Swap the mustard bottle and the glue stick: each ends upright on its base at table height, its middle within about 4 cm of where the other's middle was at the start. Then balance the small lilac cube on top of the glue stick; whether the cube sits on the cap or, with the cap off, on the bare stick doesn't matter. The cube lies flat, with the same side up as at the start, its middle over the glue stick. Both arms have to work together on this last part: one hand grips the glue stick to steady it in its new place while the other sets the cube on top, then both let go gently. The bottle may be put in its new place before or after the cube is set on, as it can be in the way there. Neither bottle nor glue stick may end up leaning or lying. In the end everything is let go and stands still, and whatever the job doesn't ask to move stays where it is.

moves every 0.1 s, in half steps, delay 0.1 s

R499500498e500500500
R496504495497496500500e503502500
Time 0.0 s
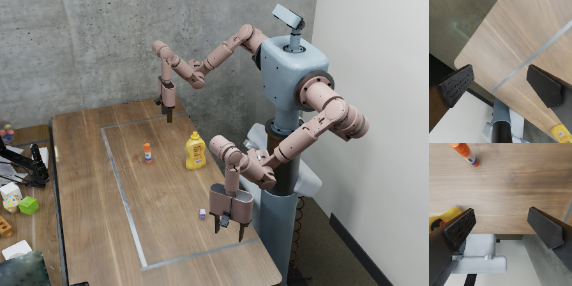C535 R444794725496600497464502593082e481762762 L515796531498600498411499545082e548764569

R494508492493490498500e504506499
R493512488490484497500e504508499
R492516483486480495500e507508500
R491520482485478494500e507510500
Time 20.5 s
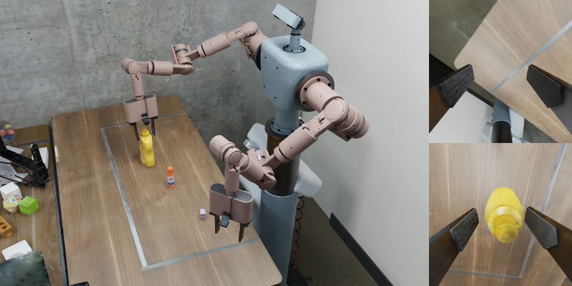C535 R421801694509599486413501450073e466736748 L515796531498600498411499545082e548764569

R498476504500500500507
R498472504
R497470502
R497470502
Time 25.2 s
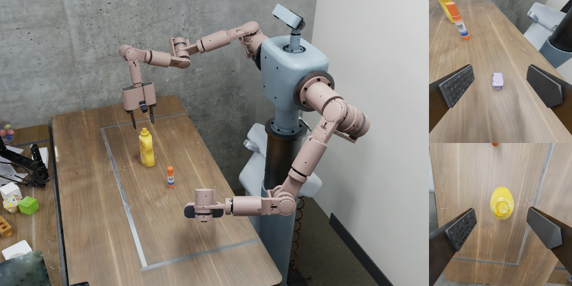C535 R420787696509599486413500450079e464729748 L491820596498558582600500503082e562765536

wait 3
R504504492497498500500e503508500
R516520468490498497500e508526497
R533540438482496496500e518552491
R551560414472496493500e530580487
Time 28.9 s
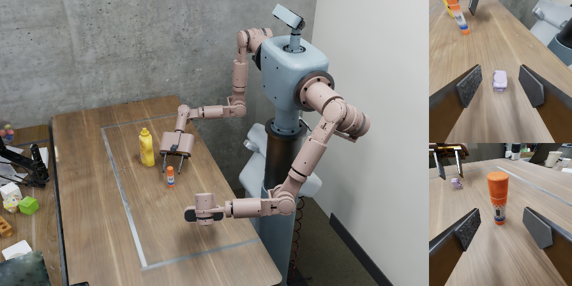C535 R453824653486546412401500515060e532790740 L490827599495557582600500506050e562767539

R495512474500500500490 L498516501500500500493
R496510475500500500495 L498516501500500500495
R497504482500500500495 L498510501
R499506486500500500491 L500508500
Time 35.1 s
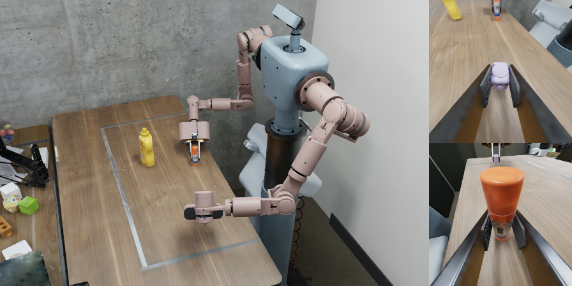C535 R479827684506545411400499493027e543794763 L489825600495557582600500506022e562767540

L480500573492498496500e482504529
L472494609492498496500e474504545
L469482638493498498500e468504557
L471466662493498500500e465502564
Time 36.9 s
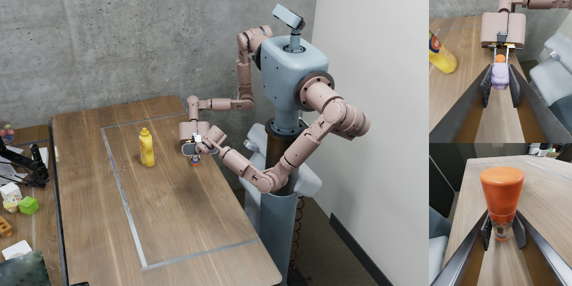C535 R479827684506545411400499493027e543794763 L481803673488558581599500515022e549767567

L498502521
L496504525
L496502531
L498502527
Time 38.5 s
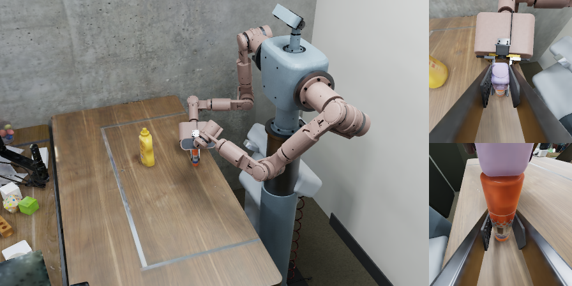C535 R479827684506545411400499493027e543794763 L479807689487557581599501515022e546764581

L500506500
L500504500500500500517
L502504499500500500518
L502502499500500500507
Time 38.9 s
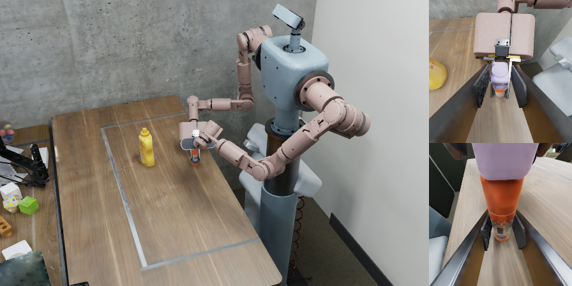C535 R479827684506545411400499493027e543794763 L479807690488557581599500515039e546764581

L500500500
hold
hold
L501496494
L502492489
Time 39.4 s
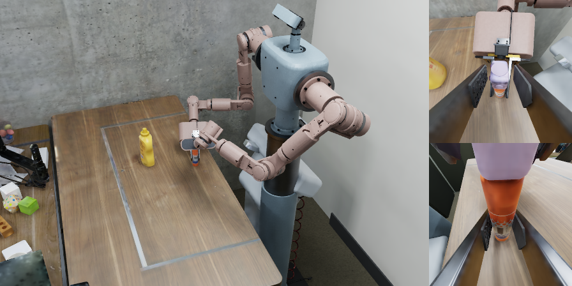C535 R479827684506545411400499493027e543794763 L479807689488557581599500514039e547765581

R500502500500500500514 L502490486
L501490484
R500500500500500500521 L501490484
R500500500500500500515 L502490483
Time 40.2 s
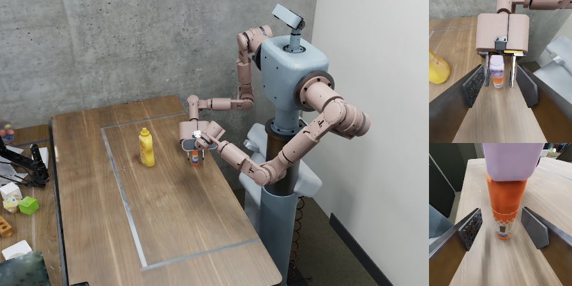C535 R480826686507545411400500493064e544794764 L481803683488557581599500514053e548766575

R500484523500500500507 L503484478500500500512
R500484523500500500505 L502486476500500500509
R498486524500500500507 L502484476500500500511
R498486524500500500506 L503484478500500500508
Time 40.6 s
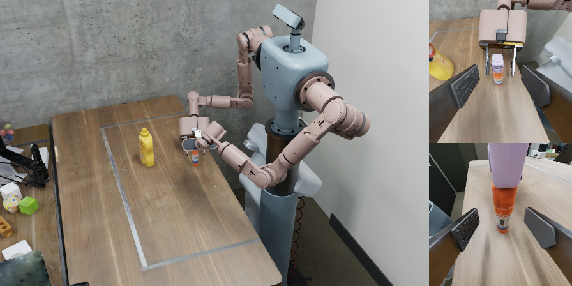C535 R479822691507545411400500493074e543794767 L482800678489557581599500514070e548766571

R498486521500500500508 L502484479500500500512
R498484521500500500506 L500486477500500500509
R498490514 L499490486
R499498506 L501496494
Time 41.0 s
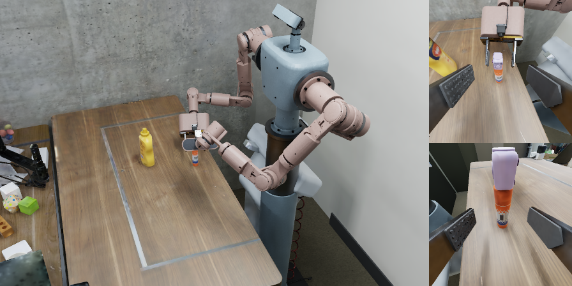C535 R479820695506545411400500493081e542793769 L482798674489557581599500514081e548765568

hold
hold
hold
hold
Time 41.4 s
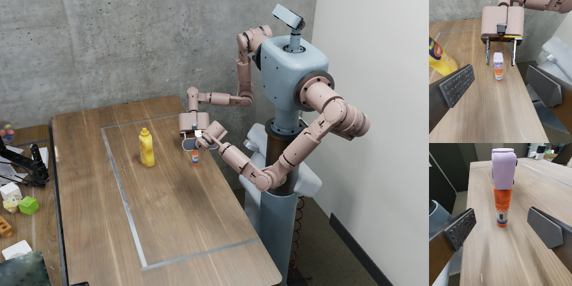C535 R479820695506545411400500493081e542793770 L482797674489557581599500514081e548765567

hold
hold
hold
hold
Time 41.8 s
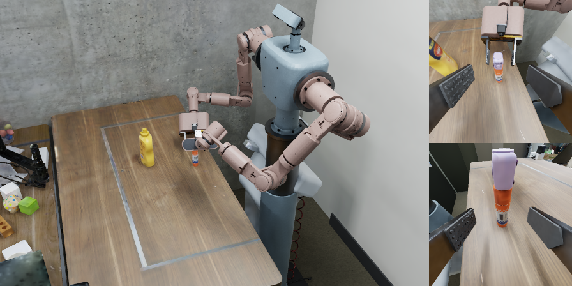C535 R479820695506545411400500493081e542793770 L482797674489557581599500514081e548765567

hold
hold
hold
hold
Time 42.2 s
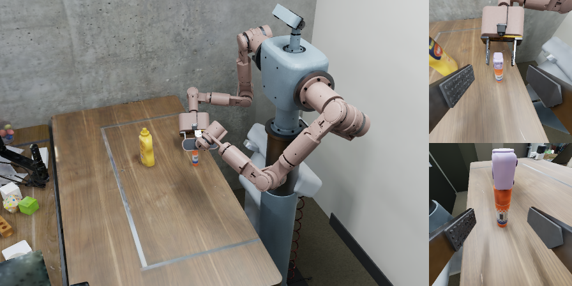C535 R479820695507545411400500493081e542793770 L482797674489557581599500514081e548765567

hold
hold
hold
hold
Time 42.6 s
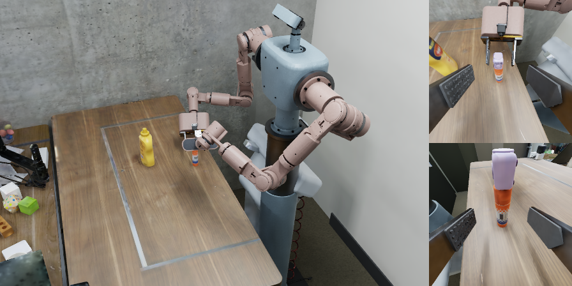C535 R479820695507545411400500493081e542793770 L482797674489557581599500514081e548765567

done
